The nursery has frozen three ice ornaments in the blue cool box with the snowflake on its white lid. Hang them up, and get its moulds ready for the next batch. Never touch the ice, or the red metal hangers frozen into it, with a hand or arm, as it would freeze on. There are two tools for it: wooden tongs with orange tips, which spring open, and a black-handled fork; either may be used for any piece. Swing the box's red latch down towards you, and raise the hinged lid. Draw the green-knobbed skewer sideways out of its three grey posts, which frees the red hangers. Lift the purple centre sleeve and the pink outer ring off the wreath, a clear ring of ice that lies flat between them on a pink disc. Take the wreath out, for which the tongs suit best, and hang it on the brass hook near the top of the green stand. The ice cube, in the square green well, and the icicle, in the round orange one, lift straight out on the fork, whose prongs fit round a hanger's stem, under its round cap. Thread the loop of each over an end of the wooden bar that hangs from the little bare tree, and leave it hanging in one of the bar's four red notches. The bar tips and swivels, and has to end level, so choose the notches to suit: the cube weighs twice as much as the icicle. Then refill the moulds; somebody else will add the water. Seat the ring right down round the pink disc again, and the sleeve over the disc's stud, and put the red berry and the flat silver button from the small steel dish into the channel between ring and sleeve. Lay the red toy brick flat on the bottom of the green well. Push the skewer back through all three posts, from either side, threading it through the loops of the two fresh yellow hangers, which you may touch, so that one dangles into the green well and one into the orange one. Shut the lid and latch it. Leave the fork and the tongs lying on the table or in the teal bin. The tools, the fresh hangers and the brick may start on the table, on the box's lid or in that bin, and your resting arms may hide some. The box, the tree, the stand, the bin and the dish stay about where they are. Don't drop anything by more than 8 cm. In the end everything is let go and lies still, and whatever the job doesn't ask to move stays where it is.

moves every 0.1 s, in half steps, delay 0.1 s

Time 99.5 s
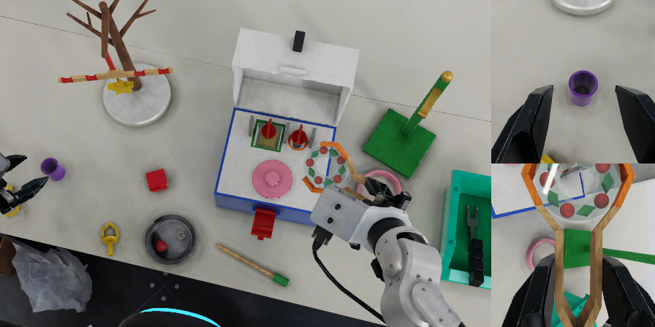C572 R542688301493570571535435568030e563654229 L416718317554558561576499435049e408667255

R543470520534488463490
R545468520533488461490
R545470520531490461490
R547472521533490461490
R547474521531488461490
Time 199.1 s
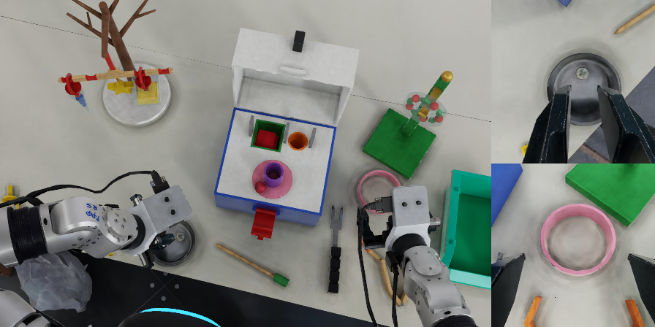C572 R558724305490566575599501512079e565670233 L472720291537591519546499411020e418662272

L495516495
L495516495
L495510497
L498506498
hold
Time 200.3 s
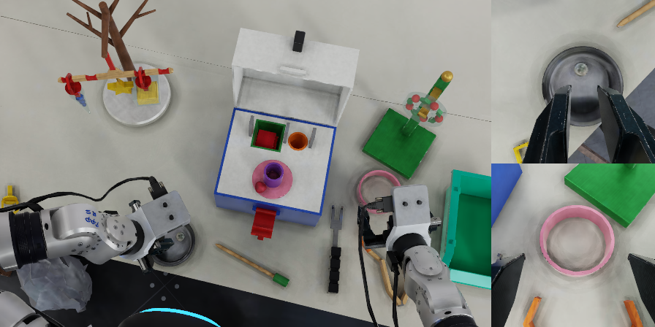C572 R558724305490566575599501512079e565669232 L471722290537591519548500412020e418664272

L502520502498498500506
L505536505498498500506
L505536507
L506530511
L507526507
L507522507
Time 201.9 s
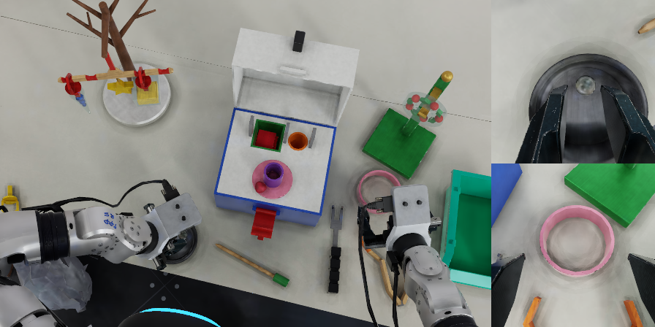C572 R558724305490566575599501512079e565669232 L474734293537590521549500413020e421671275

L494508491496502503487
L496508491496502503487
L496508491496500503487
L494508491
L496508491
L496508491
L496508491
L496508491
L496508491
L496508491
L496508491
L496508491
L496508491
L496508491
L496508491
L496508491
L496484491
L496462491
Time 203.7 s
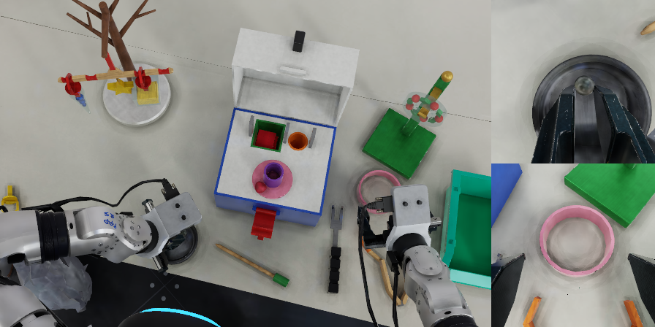C572 R558724305490566575599501512079e565669232 L474734293537591521549501413014e421670275

L500434498494510499490
L508418511497518496490
L512412522495530497490
L516412530495538497490
L524414552500542498490
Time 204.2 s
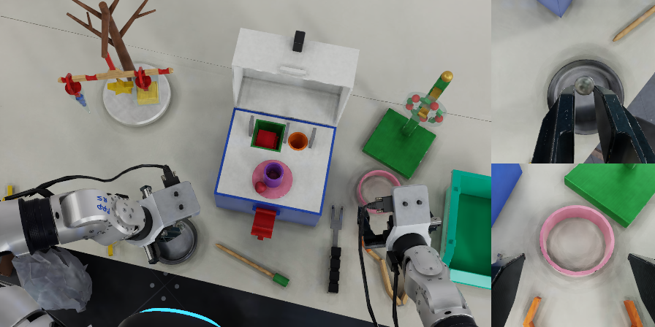C572 R558724305490566575599501512079e565669232 L475719294539591512536497407014e422662275

L534418561502544500490
L547434562504540501490
L548452560506534501490
L544466547506526499490
L549478543506526499490
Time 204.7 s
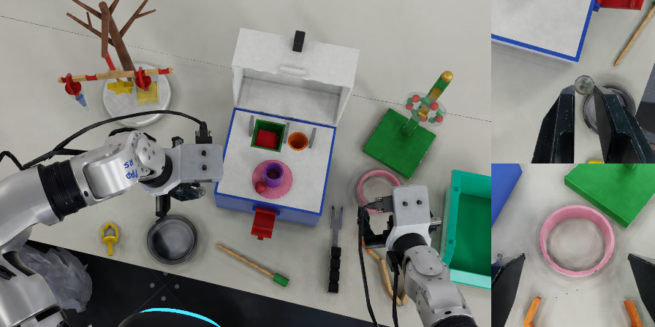C572 R558724305490566575599501512079e565669232 L484705305541591498505496400014e433656281

L559486540506530499490
L555488534506528499490
L543492534508520498490
L538496529506518497490
L537496525506516497490
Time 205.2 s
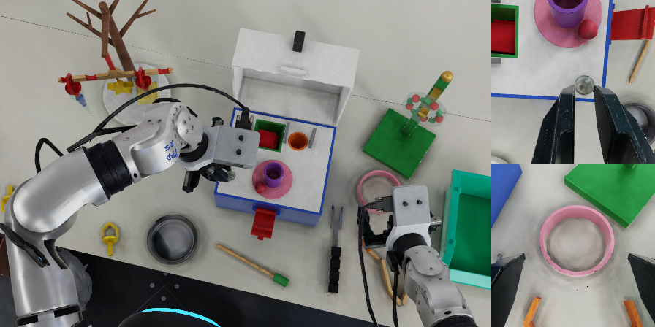C572 R558724305490566575599501512079e565669232 L496706310540591491484497401014e445657286

L529496523506512497490
L521494516504508497490
L517494515504508497490
L517494513504508497490
L517496513504506497490
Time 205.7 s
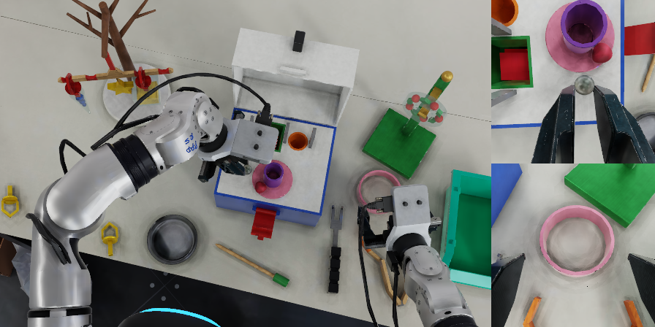C572 R558724305490566575599501512079e565669232 L501707313540591487475497403014e453659287

L516496511504506497490
L516494511504506499490
L512492510504506499490
L506492509
L503490507
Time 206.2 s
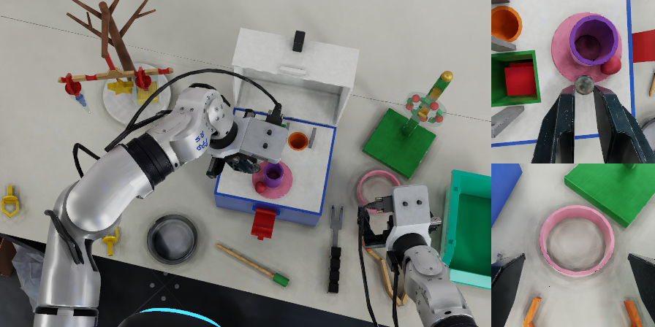C572 R558724305490566575599501512079e565669232 L504708314539591486471498404014e457661286

L503490506
L503490506
L505490505
L505490503
L502492502
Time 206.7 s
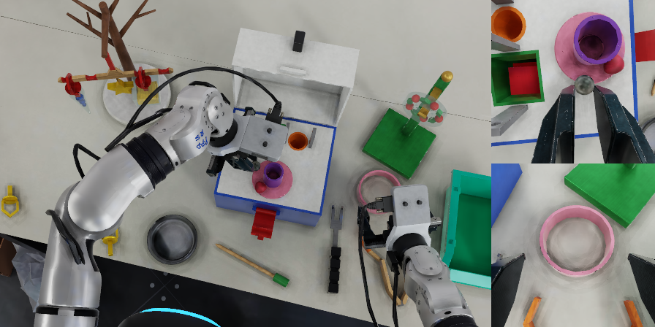C572 R558724305490566575599501512079e565669232 L505707315540591486470499405014e458661286

L500496502
hold
hold
hold
hold
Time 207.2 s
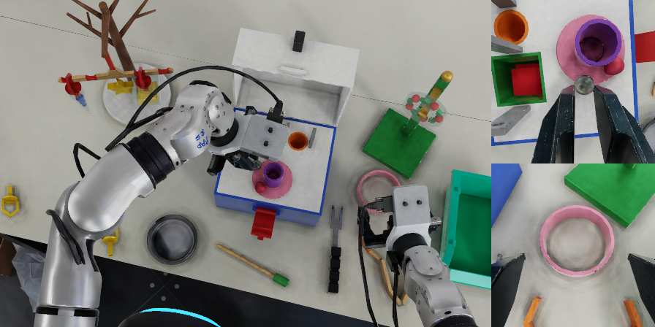C572 R558724305490566575599501512079e565669232 L505707315540591487470499405014e458661286

L502508500
L502514498
L503518495
L505522493
L505522495
L505522493
L505518495
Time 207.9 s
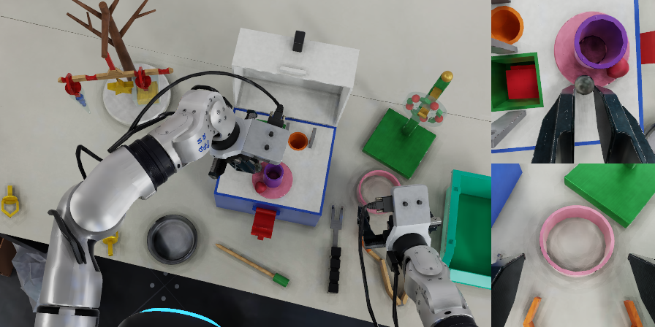C572 R558724305490566575599501512079e565669232 L505710315540591487470499404014e458662286

L503512495
L503508495
L501506496500500498514
L501506496500500498506
L501506494
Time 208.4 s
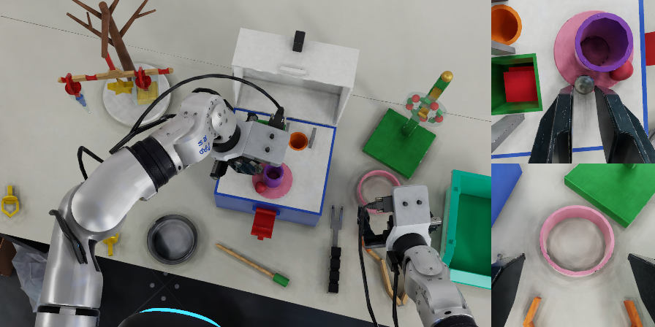C572 R558724305490566575599501512079e565669232 L505712314540591488470500405019e458663286

L502504498
hold
hold
hold
hold
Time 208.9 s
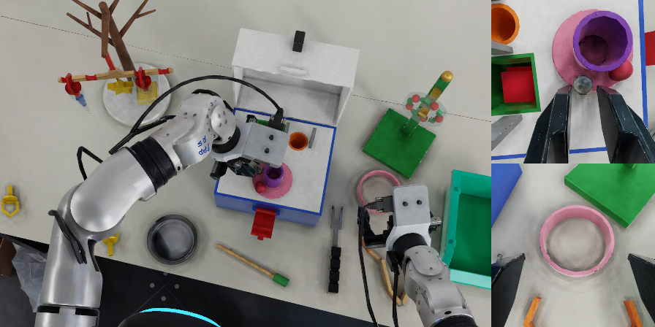C572 R558724305490566575599501512079e565670233 L505712314540591488470500404020e458662286

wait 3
R501514514 L496480499
R501524526 L492464502
R503524524 L492462502
R505524513 L494464503
R502522512500500498500 L494466503
R498520513 L494466503
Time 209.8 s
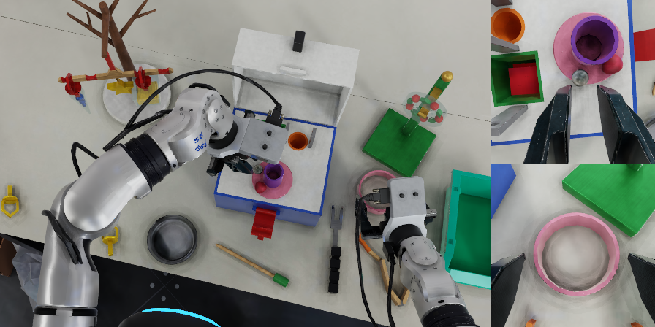C572 R558728309490565575599501512079e564674236 L504707314540591487470500405020e457660286

R500514510 L494472503
R498512509 L498480502
R498514509 L500486502
R496514509 L501488504
R498514511 L501490504
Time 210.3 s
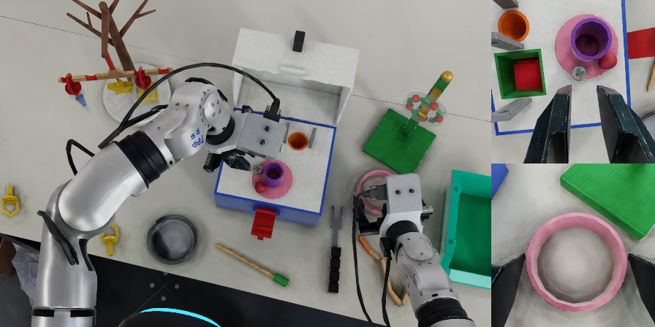C572 R558731311491565575599501511079e563677238 L503704314540591487470500405020e456658286

R497510507 L501490504
R499506504 L502490502
R496502501 L502492502
R494502501500498500460 L500496500
R494502501500500500460
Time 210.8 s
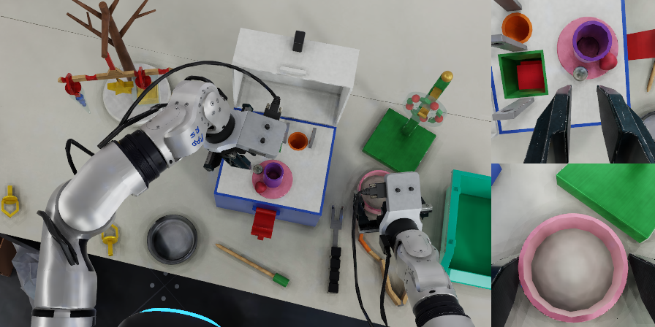C572 R558733312492565575599500511075e562678240 L504703315540591488470500405020e456658286

R496502501500500500460
R496502501500498502460
R496502499500498502460
hold
hold
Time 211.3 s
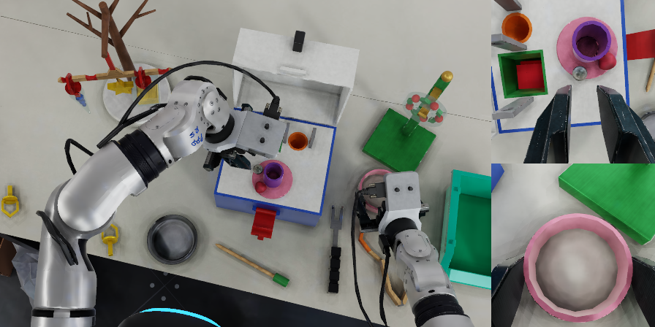C572 R558733313491565576599501511072e563678240 L503703315540591487470500405020e455658286

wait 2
R500480498 L483498497500508502500
R500456498 L466498494502516502500
R492432500498494500490 L444500486505528503500
R482416503502488502490 L431506481505538505500
R482440501501488504490 L448510484503530506500
